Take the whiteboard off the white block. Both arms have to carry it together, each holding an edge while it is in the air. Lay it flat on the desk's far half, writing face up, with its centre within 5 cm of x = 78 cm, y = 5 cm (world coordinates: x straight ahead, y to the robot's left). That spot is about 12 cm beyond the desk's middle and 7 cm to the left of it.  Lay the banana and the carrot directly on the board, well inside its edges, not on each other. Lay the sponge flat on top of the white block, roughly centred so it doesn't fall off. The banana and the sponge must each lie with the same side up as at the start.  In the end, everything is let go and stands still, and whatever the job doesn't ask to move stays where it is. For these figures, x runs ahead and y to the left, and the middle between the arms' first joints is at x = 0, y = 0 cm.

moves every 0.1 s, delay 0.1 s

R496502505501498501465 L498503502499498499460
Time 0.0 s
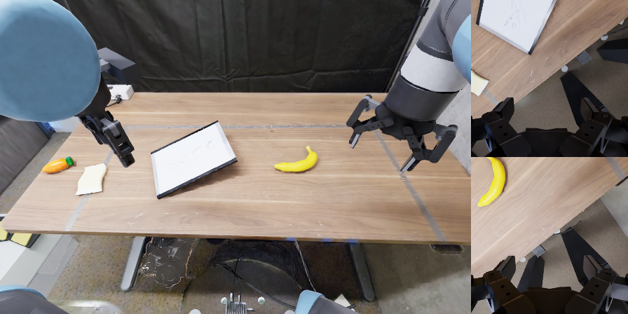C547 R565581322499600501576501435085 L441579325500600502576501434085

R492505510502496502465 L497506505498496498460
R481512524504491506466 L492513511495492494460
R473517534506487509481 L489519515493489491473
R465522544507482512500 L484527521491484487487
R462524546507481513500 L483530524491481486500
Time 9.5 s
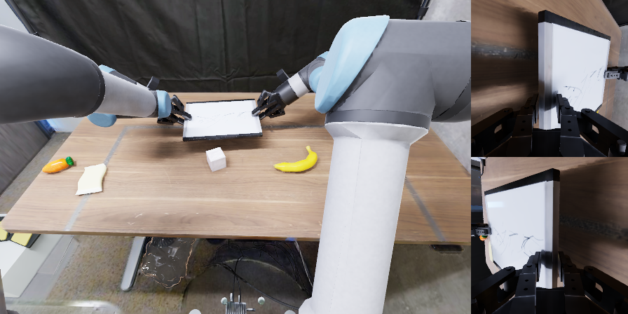C547 R516631424424565496565575509022 L453631418576564510564423502022

R528511532502508501490 L527510547502507500490
R519522521505505501490 L518521531505505500490
R513531513509503500490 L512530519508504500490
R505538505510502500490 L505537506510502500490
R503538502509501500490 L502537502510500500490
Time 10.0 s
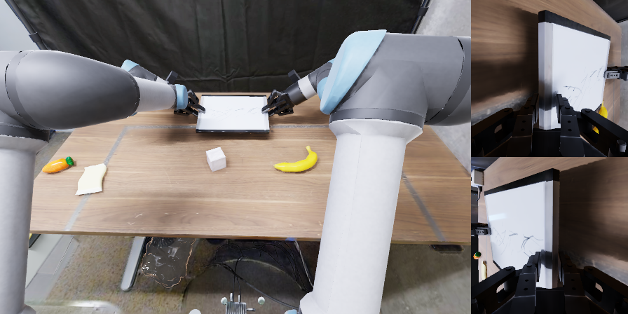C547 R527638437425565510566575510022 L463638438577564508564424488022

R501531499505501501490 L501530498506500500490
R501522499 L501522498
R501510498499500500514 L501509498499500500514
R501505498499500500508 L501503499499500500508
R502502497499500500508 L500499498499500500508
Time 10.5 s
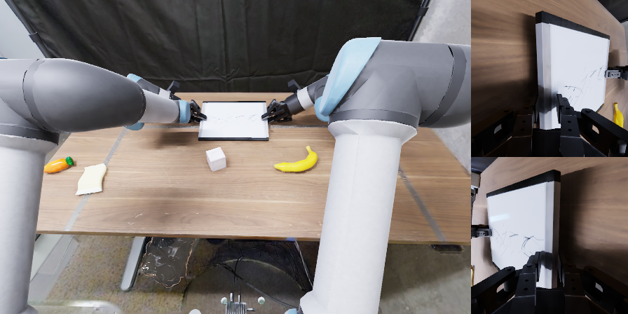C547 R528646438425564515566574515025 L464647439577563513564425483025

R502501498 L498499498
R505501497 L496499498
R507501497 L493500498
R510501497 L490499498
R511501497 L488499497
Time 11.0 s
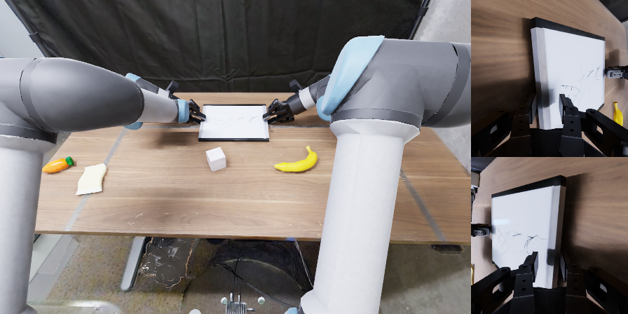C547 R529646437425564515566574514030 L463646438576563512564425483030

R513500496 L487498497
R514499496 L487498497
R513498496 L488496497
R511497497 L489494498
R506498497 L493495498
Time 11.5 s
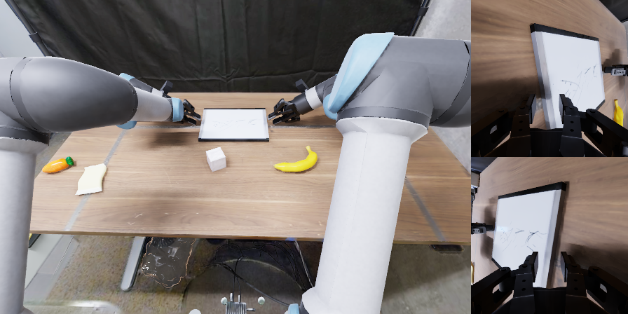C547 R535645436425564515566574515030 L457646437576563512565426483030

R503500498 L496498499
R501501499
R501501499
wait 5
R502493499 L498493499
R504485499 L496485499
R509468497500501499500 L490468497
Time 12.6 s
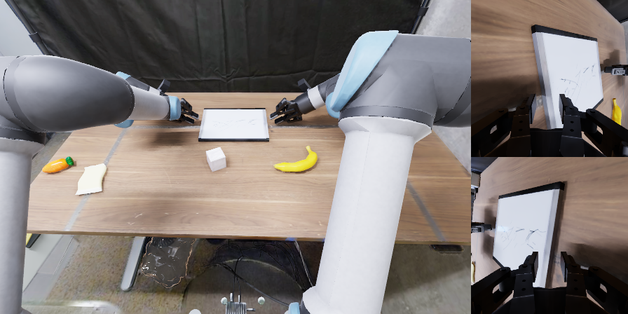C547 R536644435425564515566574514030 L455644437577563512564425483030

R512456495499502499500 L485457496500501500500
R514458485498508494534 L474458491500504503534
R514470477497514491534 L466468486499506506534
R514486463494523485534 L453484477499510510533
R514495456492529482522 L446493472499512512521
